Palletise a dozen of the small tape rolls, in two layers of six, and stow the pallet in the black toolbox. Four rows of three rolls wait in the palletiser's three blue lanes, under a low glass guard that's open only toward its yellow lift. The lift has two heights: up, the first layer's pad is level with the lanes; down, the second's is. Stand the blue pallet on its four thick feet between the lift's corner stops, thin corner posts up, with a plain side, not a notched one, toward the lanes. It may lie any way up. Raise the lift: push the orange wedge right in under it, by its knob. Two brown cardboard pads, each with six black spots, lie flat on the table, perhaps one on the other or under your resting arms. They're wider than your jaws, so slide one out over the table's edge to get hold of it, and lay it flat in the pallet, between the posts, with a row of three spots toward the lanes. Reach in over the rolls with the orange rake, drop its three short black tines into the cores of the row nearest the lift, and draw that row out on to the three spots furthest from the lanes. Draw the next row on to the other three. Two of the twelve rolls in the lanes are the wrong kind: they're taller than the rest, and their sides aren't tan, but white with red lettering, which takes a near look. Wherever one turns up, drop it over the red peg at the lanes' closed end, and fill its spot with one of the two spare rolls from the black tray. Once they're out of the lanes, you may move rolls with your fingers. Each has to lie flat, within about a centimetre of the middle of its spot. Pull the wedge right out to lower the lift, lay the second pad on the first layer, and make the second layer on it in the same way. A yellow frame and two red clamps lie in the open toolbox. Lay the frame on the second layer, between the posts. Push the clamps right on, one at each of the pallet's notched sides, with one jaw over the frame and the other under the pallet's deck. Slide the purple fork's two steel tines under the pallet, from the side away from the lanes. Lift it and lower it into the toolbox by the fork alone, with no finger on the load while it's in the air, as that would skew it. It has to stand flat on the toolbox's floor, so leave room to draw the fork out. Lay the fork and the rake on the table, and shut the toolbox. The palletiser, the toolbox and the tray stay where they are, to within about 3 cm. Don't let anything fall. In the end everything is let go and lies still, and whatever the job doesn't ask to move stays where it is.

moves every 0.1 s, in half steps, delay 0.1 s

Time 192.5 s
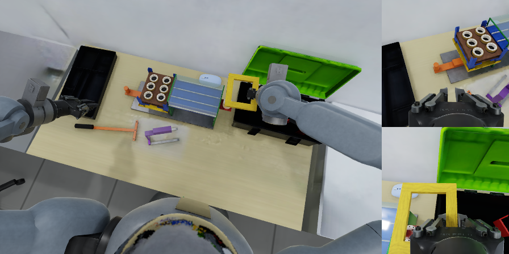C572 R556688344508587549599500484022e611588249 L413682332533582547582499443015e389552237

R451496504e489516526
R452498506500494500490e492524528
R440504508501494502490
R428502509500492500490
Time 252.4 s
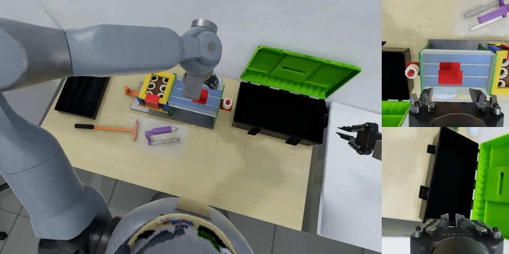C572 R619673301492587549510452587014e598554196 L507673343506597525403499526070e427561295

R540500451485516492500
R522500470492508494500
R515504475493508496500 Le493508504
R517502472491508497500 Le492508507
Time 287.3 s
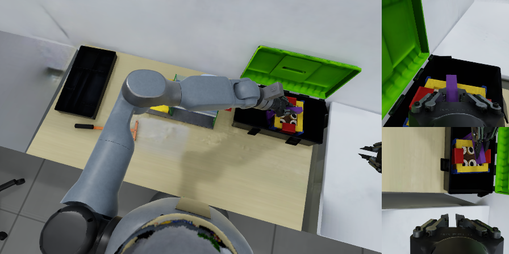C572 R632673285509594533524466591014e590548196 L607712335582557501501500400020e462635317

L499510498
L499508498
L499510496
L499514496
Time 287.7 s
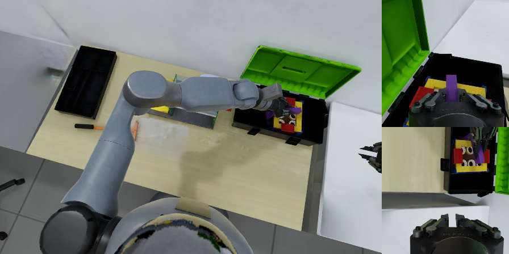C572 R632673285509594533524466591014e590548196 L607714335582557501501500400020e463636317

L499512496
L499508498
L499506496
L499508496
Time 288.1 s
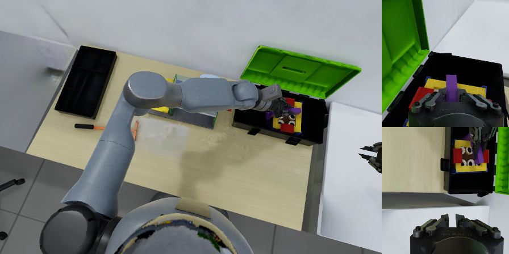C572 R632673285509594533524466591014e590548196 L607715335582557501501500400020e462637317

L497508497
L497506497
L497506497
L499508496
L499508496
L497506497
L497506497
L497508497
L497508497
L497508497
L496508499
L494510502
L473510506501500504490
L453510512500500506490
L441506513500506508490
L440500508500514508490
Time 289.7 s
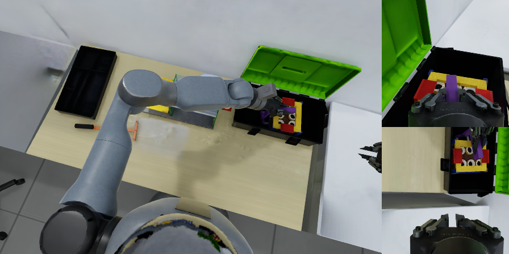C572 R632673285509594533524466591014e590548196 L601716337581559500500500400020e459635318

L436500511502518512490
L436500515501518516490
L442496515503518524490
L446494516507518529490
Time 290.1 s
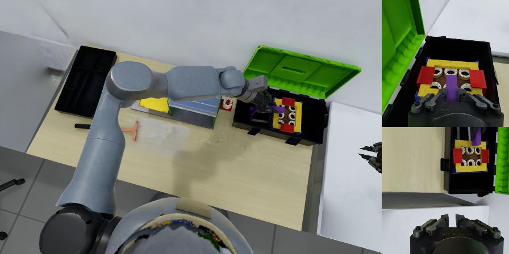C572 R632673285509594533524466591014e590548196 L588716338574566490487499401020e454628319

L464492511505514524490
L473496508503506518490
L481494508503502511490e496494501
L492482502e488502502
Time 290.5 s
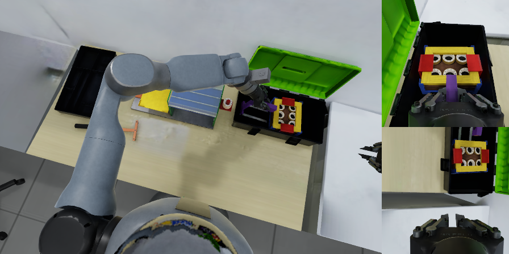C572 R632673285509594533524466591014e590548196 L581714339562577486479500402020e456620319

L498456499
L493438498
L495414504
L494410502
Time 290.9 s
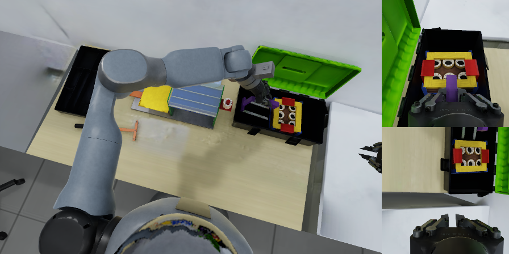C572 R632673285509594533524466591014e590548196 L580704340561578486478500402020e453616320

L481416479499500498490
L469424453499502496490
L460454437497506497490
L463474432497506497490
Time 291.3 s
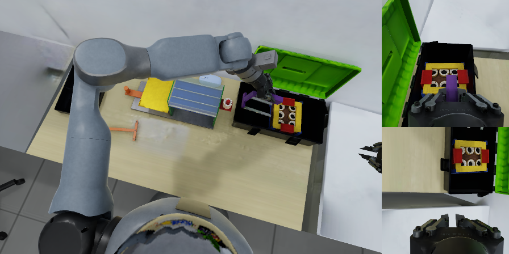C572 R632673285509594533524466591014e590548196 L576687335563576486478500402020e445607319

L460486435499504498490e452464492
L472488450e472460492
L467492453499506498490
L457494448497506497490
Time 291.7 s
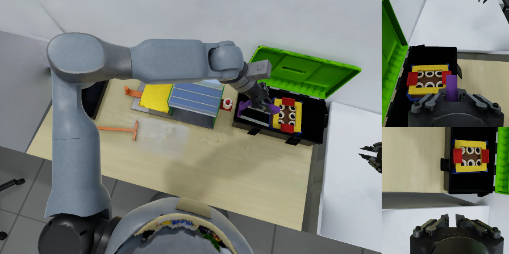C572 R632673285509594533524466591014e590548196 L570683323565574483475500403020e436601318

L451494442497504497490
L467494453e469472488
L465496454497506497490e469472486
L455498453499506496490
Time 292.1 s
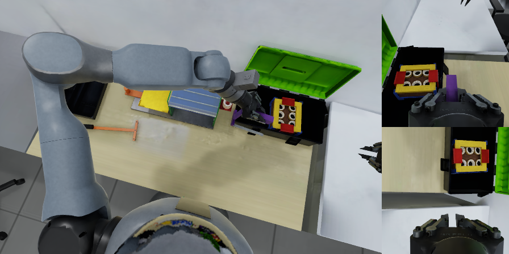C572 R632673285509594533524466591014e590548196 L563681314567572480472499404020e426599316

L444504446498506494490
L462502455499506496490
L458504458497506497490
L449502457498506492490
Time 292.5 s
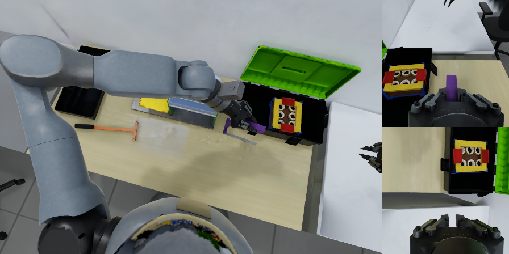C572 R632673285509594533524466591014e590548196 L554680305569569477468500405020e417598314

L440508451496508493490
L459508460497506497490
L458524473497506497490
L449538478496508493490
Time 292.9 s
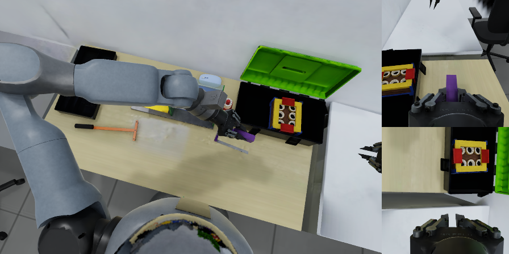C572 R632673285509594533524466591014e590548196 L545681297571565473464501407020e406600311

L441552476494506493490
L465534481495504497490
L477542492496504499490
L481560506499504496490
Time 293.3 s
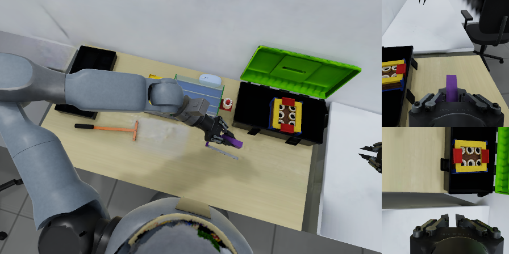C572 R632673285509594533524466591014e590548196 L537688294573560468459500409020e399605308

L474580510495502497490
L481554508
L484554509
L488558508499502498490
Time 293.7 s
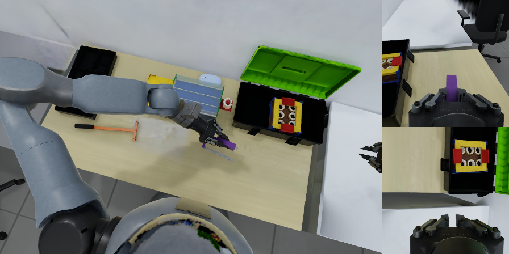C572 R632673285509594533524466591014e590548196 L534699295574558466458500409020e399611309

L487564504
L489552505
L493538504
L494532502
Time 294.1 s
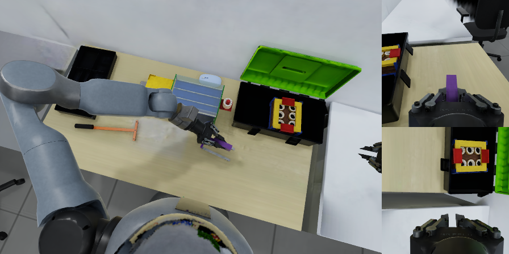C572 R632673285509594533524466591014e590548196 L532709297574557465457501410020e401616311

L498528499
L498526499
L498522499
L498518499
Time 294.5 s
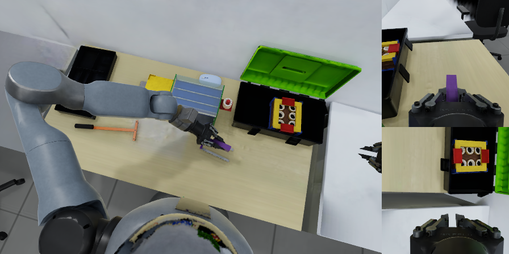C572 R632673285509594533524466591014e590548196 L532713297574557465457501410020e402618311

L498518499
L496518499
L496518499
L498516499
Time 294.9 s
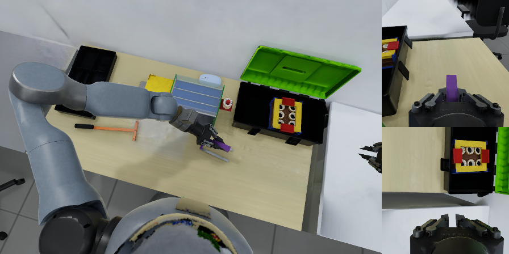C572 R632673285509594533524466591014e590548196 L532716297574557465457501410020e403620312

L497510497
L497506497
L498506499
L497506497
L497506497
L497506497
L497506497
L497504497
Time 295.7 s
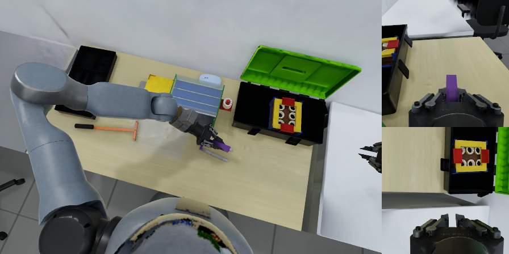C572 R632673285509594533524466591014e590548196 L532717297574557465457501410020e403620312

hold
hold
hold
R492496528500500500536 L499502498500500500517
R484490557500500500536 L500502500500500500517
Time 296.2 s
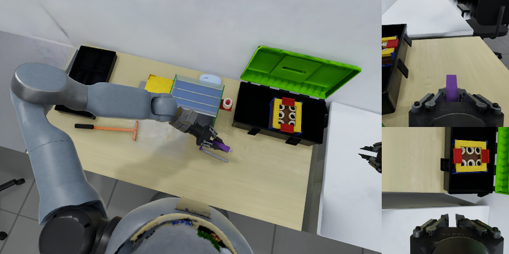C572 R632673286509594533524466591019e591548197 L531717297574557465457500410021e403620312

R482486566500498500526 L500502500500500500515
R484488565500500500509 L499502498500500500505
R485488567
R483488568e511508543
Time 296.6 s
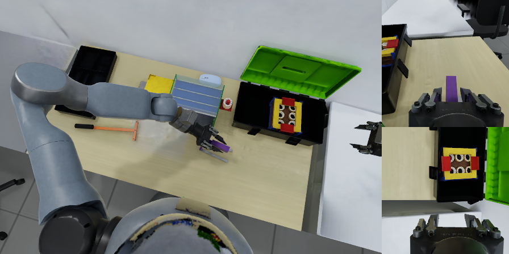C572 R628671299508594533524466591049e592549205 L531717297574557465457501410036e403620312

R490490549e510508528
R488492550 L489494505
R485490561 L480488510
R481486570 L477484513
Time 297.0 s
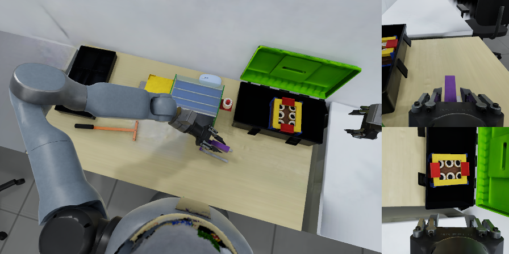C572 R624669310508594533524466591050e593550213 L530717297574557465457500410036e402620311

R490490549 L484486509
R490492549 L470476513
R485490561 L454464520
R480486573e502514549 L446458529
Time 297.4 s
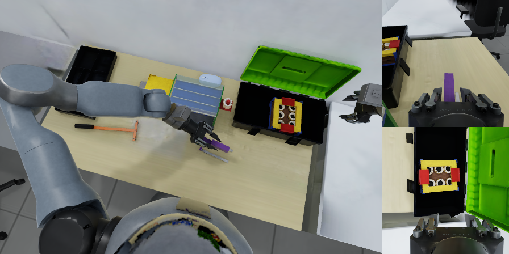C572 R621667321508594533524466591050e592550221 L524712299574557464457500410036e397617309

R490490549e507514531 L463470517
R488490550 L460472514
R485490561 L449464511
R480486573 L443460517
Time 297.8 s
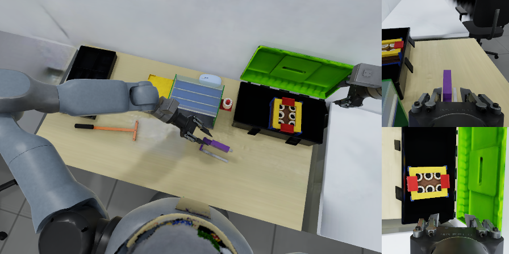C572 R617665333508594533524466591050e591552230 L515706302574557464457500410036e388613302

R490490551 L460472512
R490490551 L459472510
R487490560 L449464511
R480486573 L443460517
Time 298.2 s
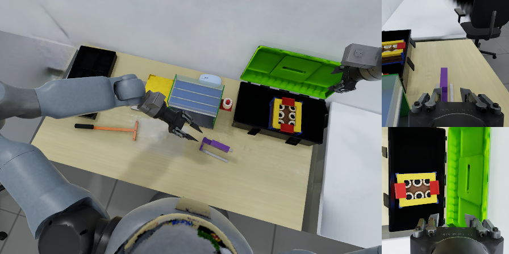C572 R613663344508594533524466591050e589554239 L505699305574557464456500410036e380611295

R490490551e498520536 L460472512
R489490553e498522536 L460472512
R485488563 L447466512
R481486570 L443462517
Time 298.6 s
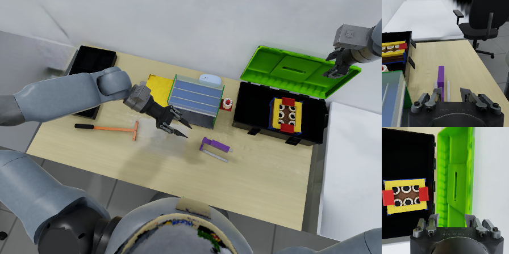C572 R610661356509594533524466591050e587558248 L495692306574557464456500410036e373610287

R490488551 L458472515
R497494526 L466476512
R502498508 L467478510
L470480513
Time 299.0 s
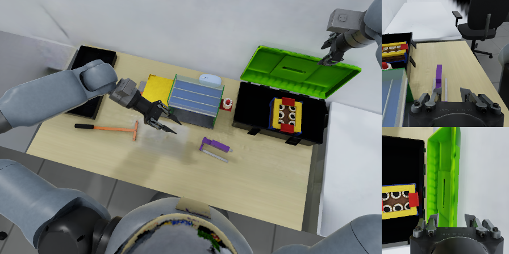C572 R608659364509594533524466591050e584561254 L486686308574557464456500410036e367611279

L476484509
Re511506497 L479486508
Re511506497 L484488509
L488490508
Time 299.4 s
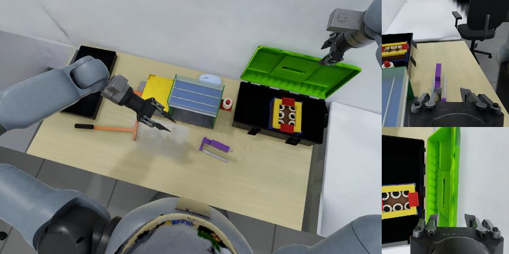C572 R608659364509594533524466591050e585562254 L482684309574557464456500410036e365612276

L489490505
L489490505
L490492507
L488492508
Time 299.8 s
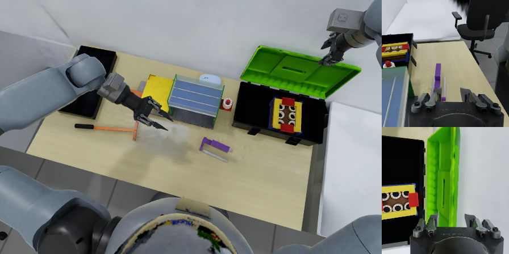C572 R608659364509594533524466591050e585562254 L480682310574557464456500410036e364612274

L491494505
L497496505
L499496502
L499496502
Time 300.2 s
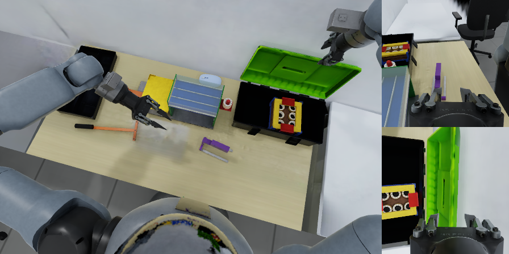C572 R608659364509594533524466591050e586562254 L479682310574557465457500410036e364613273

L499498502
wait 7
R501508502
R502516506
R504538513
R504552520
R501560518
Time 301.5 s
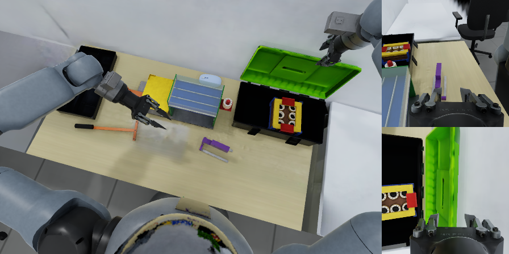C572 R609664366509594533524465591050e586564256 L478681310574557465457500410036e364613273

R502558520
R498530499
R493506477e517492478
R486492452e521474452
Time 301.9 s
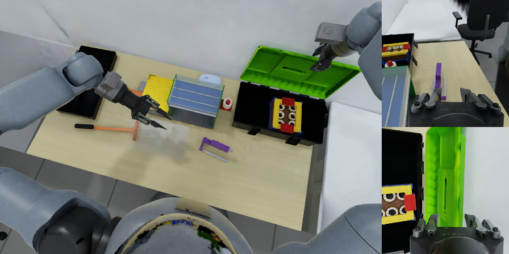C572 R609673366509594533524466591050e588568258 L478681310574557465457500410036e364613273

R478494433
R478500446
R480508446504498499500
R478514433510498497500
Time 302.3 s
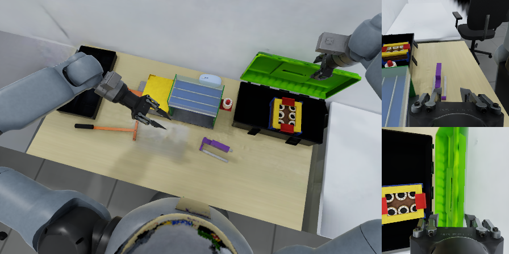C572 R607672358510593535524464590050e591563250 L478681310574557465457500410036e364613273

R480514439
R480520441513498496500
R482520441531500493500
R471536423532498495500e559510403
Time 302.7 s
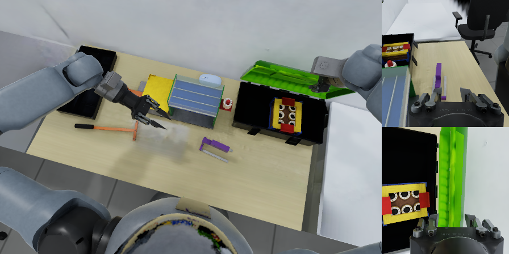C572 R605673349513587547522451584050e595559237 L478681310574557465457500410036e364613273

R466544422529498493500e558526420
R471534444516498497500
R472538448512496498500
R481534451524498495500
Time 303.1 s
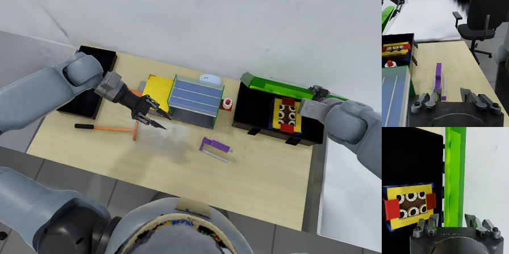C572 R601679337517576563519435573050e605563223 L478681310574557465457500410036e364613273

R481540449516500497500
R477546452516500497500
R483548457524498495500e529544514
R482552455514500498500e515528523
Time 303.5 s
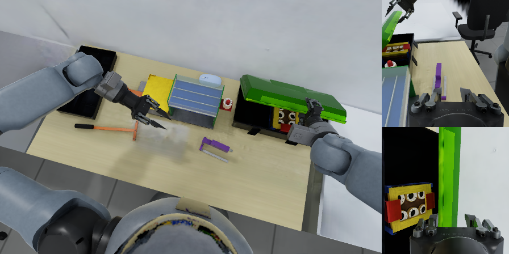C572 R600685330520562575515422561050e612570220 L478681310574557465457500410036e364613273

R482550460514500498500
R484552461524498495500
R486554460514500498500
R488556460514500498500e516564547
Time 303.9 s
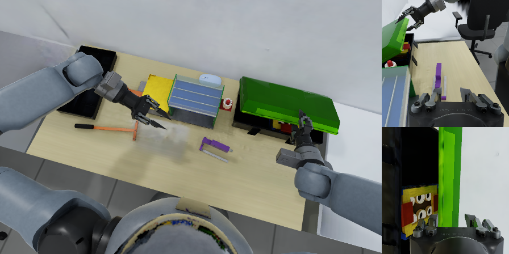C572 R597695322522550584512414549050e618582225 L478681310574557465457500410036e364613273

R486550469524500495500e518588559
R490554467511500497500
R494542475508500498500
R495532483513500496500e505562532
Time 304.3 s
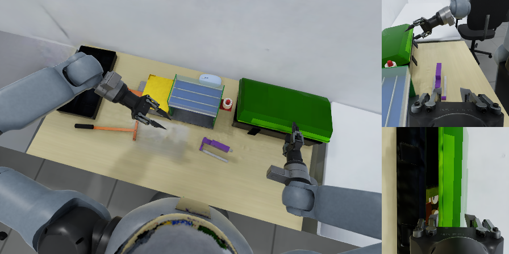C572 R595704316523539589510408538051e622597233 L478681310574557465457500410036e364613273

R496538480508500498500e501552531
R495534483
R495522489
R495520489
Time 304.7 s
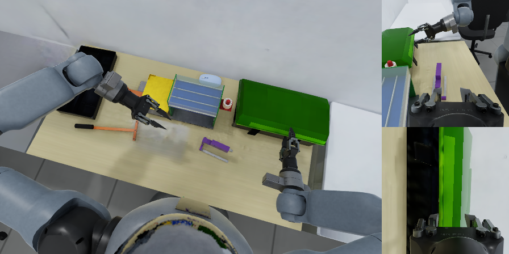C572 R595710313524535591508406534051e623606236 L478681310574557465457500410036e364613273

R495508489
R495500485
R489476462
R483458443
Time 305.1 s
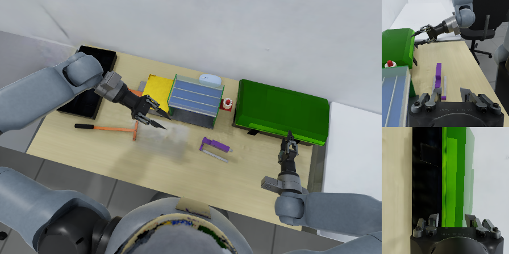C572 R594711309524534591508406533051e623608235 L478681310574557465457500410036e364613273

R477440432e516464426
R476428428e511452417
R485454456
R490482488
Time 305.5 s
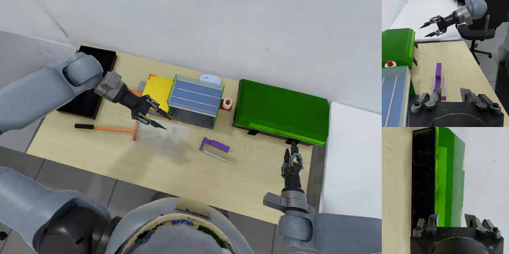C572 R591700296524535591508406534051e626601224 L478681310574557465457500410036e364613273

R498496501
hold
hold
hold
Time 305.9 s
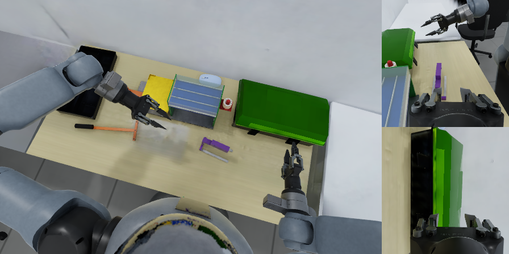C572 R590699296524534591508406534051e625600222 L478681310574557465457500410036e364613273

hold
hold
hold
hold
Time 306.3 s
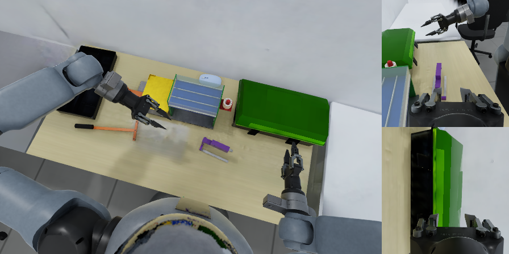C572 R590699296523534591508406533051e625600222 L478681310574557465457500410036e364613273

hold
hold
hold
hold
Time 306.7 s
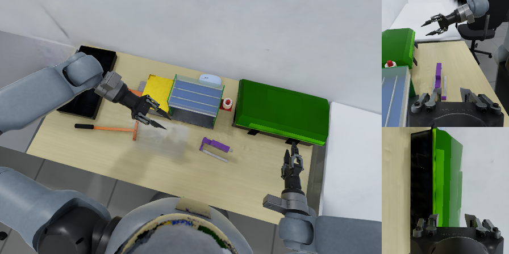C572 R590699296523534591508406533051e625600222 L478681310574557465457500410036e364613273

hold
hold
hold
hold
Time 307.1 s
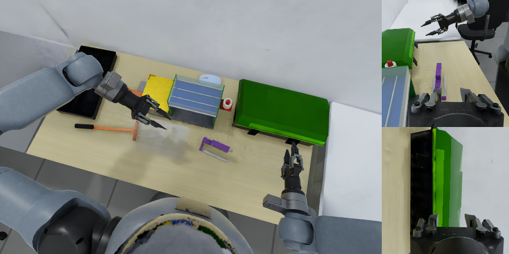C572 R590699296523534591508406533051e625600222 L478681310574557465457500410036e364613273

done
